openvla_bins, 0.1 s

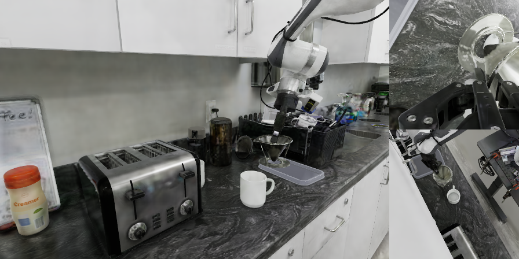R 280 35 754, -33 94 -8, -31 -19 -93, 13. Camera 390, -3 -97 -24

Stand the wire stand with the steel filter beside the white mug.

128 139 130 128 128 128 1
